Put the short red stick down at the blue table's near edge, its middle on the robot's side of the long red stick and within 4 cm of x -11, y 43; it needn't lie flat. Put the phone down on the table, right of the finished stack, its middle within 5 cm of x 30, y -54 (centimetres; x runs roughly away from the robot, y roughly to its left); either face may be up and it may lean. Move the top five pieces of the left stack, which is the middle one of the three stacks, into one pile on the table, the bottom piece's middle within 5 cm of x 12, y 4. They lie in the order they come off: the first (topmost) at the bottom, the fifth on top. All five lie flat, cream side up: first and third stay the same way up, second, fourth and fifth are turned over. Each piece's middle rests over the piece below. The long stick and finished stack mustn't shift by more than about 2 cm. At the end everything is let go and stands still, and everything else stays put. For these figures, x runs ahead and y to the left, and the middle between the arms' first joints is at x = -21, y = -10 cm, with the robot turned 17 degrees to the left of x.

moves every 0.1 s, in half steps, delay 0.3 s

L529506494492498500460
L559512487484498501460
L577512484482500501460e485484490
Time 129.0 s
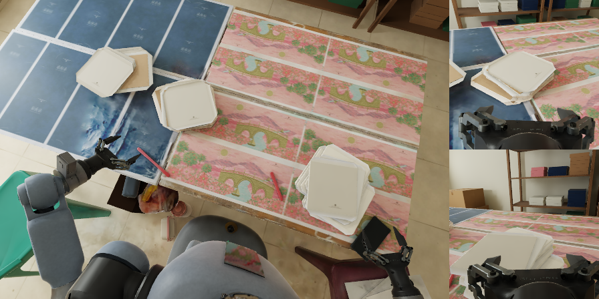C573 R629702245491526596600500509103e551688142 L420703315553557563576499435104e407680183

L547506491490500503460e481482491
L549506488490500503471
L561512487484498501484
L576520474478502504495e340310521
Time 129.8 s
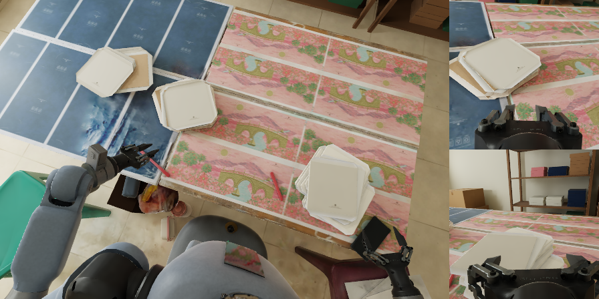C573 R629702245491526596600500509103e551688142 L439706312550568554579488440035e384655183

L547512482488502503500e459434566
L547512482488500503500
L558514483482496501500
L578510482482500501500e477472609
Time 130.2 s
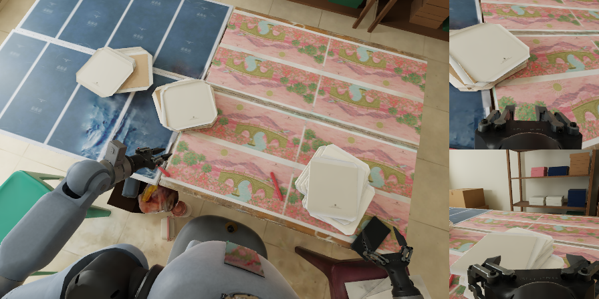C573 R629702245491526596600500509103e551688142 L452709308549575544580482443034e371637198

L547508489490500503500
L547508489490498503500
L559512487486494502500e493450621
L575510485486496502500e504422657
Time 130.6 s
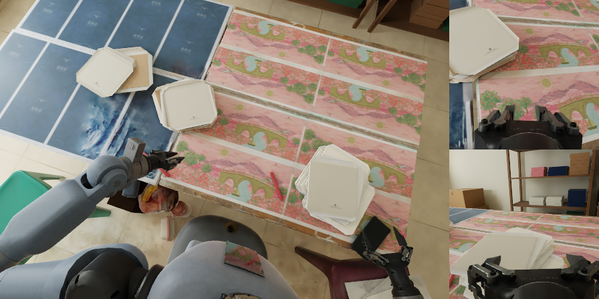C573 R629702245491526596600500509103e551688142 L463712305547580537581477447034e366631215

L544512485490498503500
L542510488490498503500
L559514487486492502500
L565514487487492506500
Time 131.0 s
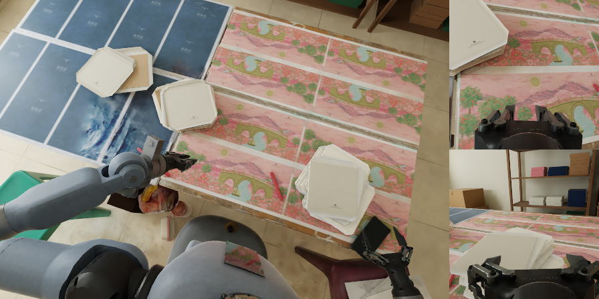C573 R629702245491526596600500509103e551688142 L475714303545584531584473452034e367621239

L537514489491496505500
L539514491491494505500
L555516490489486505500
L569514486489490505500
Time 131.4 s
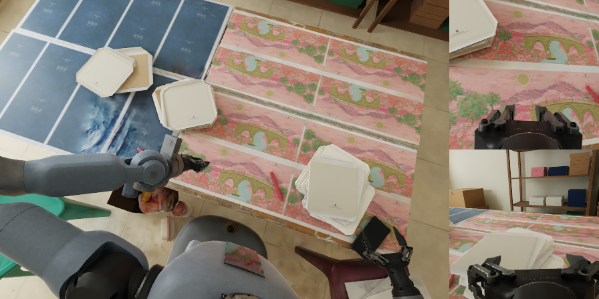C573 R629702245491526596600500509103e551688142 L485716301542587527587470460034e376607264

L541512490492494502500e556502557
L543512496493492504500
L555516490490484507500
L574514489491484507500
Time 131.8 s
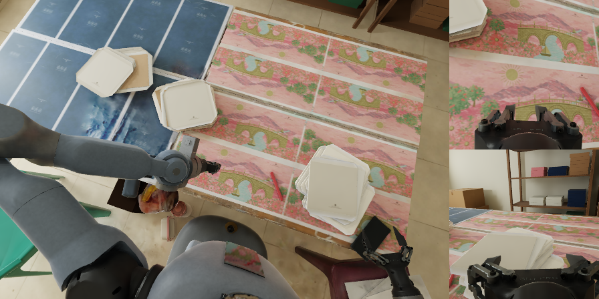C573 R629702245491526596600500509103e551688142 L497719298538590522590470468034e394601285

L544512494495490504500
L543512496495490504500e544540529
L555516495491482507500e561558537
L574518489490480507500
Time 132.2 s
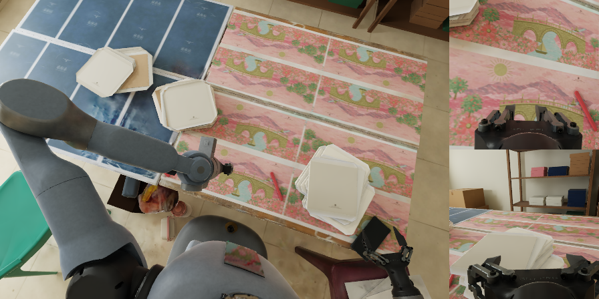C573 R629702245491526596600500509103e551688142 L508721296532593520594472479034e409603297

L544512496495488504500
L543510498495486506500e544554514
L554516493492478509500e563572517
L573518487491478507500
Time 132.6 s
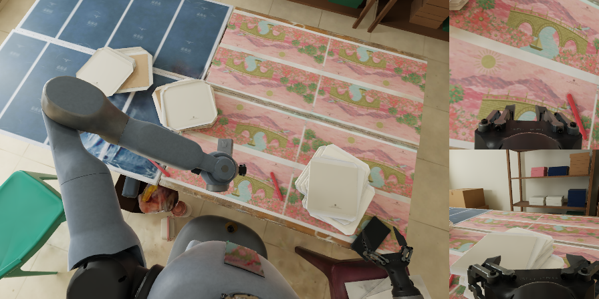C573 R629702245491526596600500509103e551688142 L518724294526595518597475491034e422612304

L569518493492478509500
L569518495492478509500e582566503
L570518497492478509500e576576497
L568526489491478507500
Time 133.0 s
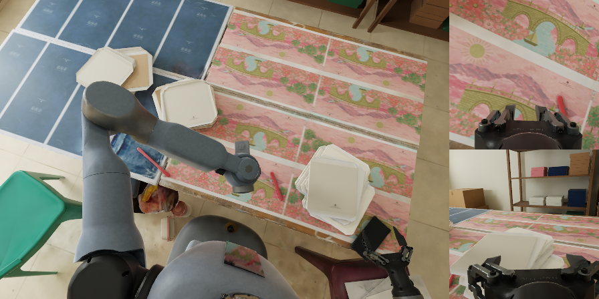C573 R629702245491526596600500509103e551688142 L528727292519597516598480504034e434621307

L568530491493480506500
L557530490494484508500e570558482
L537520498497488505500e541552482
L525526493498492501500
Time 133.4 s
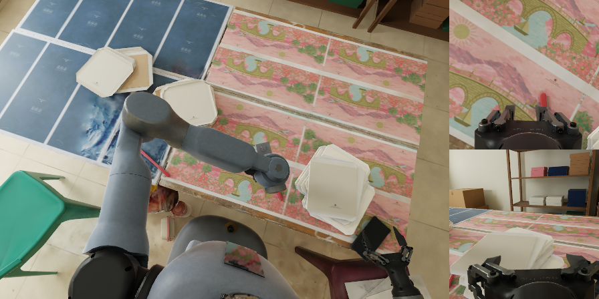C573 R629702245491526596600500509103e551688142 L544731290510599513597487521034e452634307

L521528494
L522528490
L515524494
L511520495
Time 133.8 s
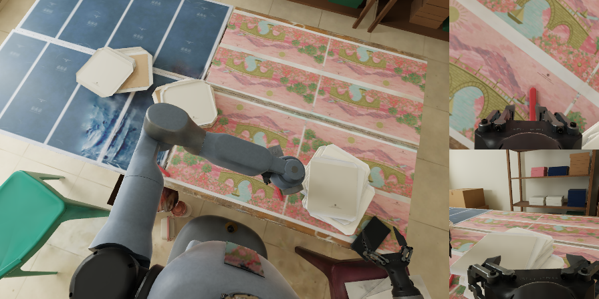C573 R629702245491526596600500509103e551688142 L551735289507599511596490527034e461642304

L510516497
L510512497e510518491
L508510498499498502500e508518491
L507510494
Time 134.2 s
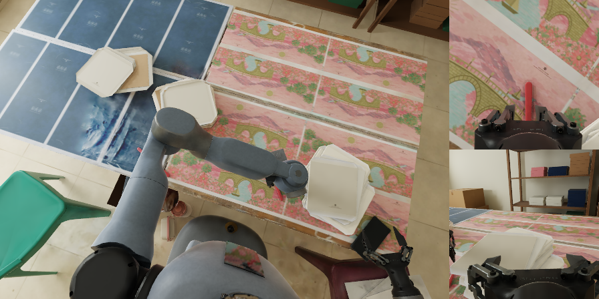C573 R629702245491526596600500509103e551688142 L555740286507599511596490528034e465645303

L508508498
L506510498
L506508498
L502504499
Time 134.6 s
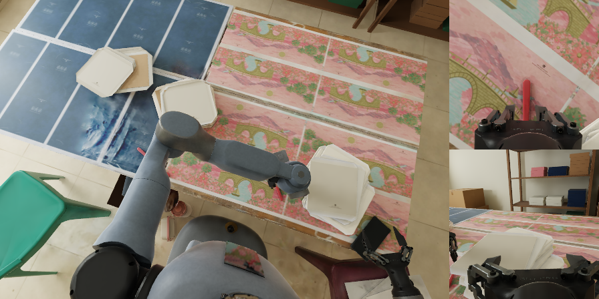C573 R629702245491526596600500509103e551688142 L556742286506599511595491529034e467648301

hold
hold
hold
L502506499
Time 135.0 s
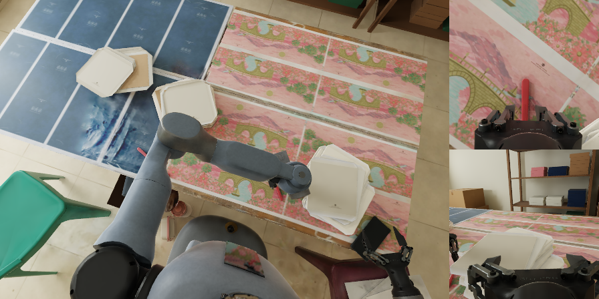C573 R629702245491526596600500509103e551688142 L557743286506599511595491529034e468648301

L502510499
L502512499
L500508500
L500508500
L502510499
L501510498
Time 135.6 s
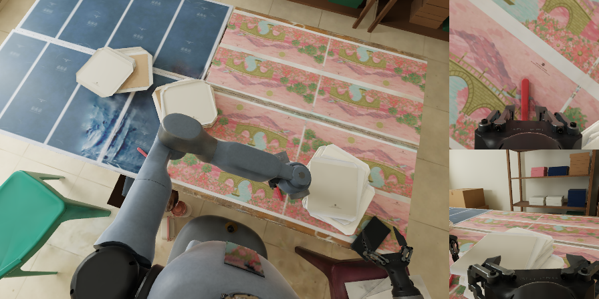C573 R629702245491526596600500509103e551688142 L557745286506599511595491529034e468649300

L499510498
L499512498
L499510498
L500500500
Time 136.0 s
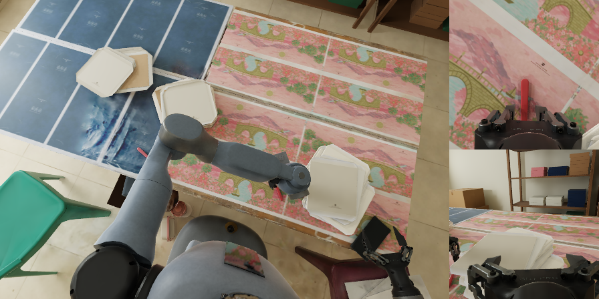C573 R629702245491526596600500509103e551688142 L558746286506599511595491528034e469649300

L500500500
hold
hold
L500502500500500500475
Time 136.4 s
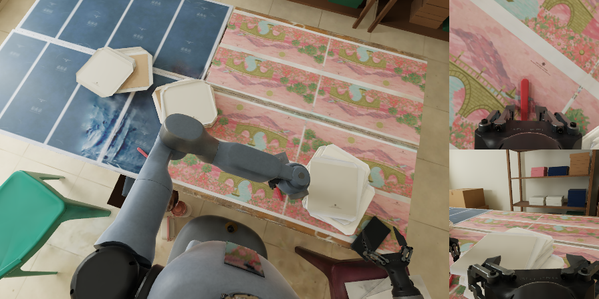C573 R629702245491526596600500509103e551688142 L558747286506599511595491529034e469649300

L500502500500500500475
L500500500500500500483
hold
L499496498
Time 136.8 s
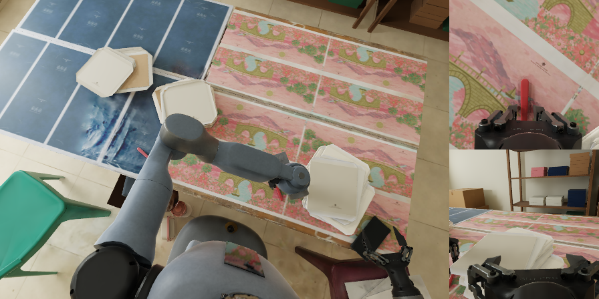C573 R629702245491526596600500509103e551688142 L558747286506599511595491529027e469649300

L499492498
L500462500500500500505
L500434500
L505448503
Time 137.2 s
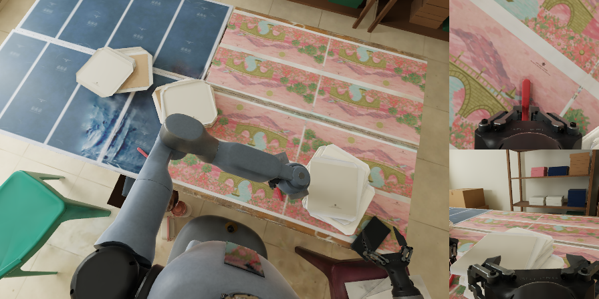C573 R629702245491526596600500509103e551688142 L558747286506599511595491528012e469648301

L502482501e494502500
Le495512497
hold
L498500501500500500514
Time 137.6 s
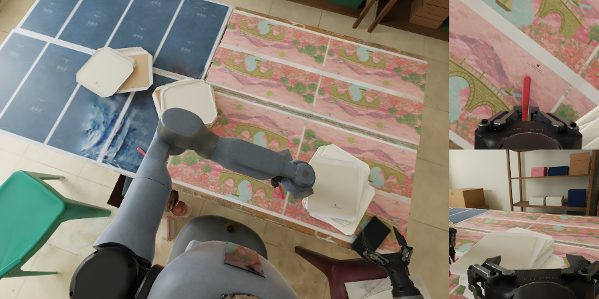C573 R629702245491526596600500509103e551688142 L558738286506599511596491528012e469644302

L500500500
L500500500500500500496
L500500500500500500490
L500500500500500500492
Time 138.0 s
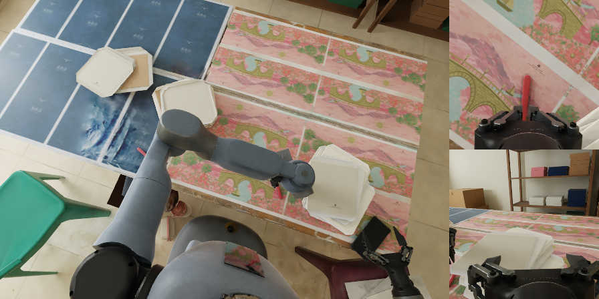C573 R629702245491526596600500509103e551688142 L558739286506599511595491528015e468646302

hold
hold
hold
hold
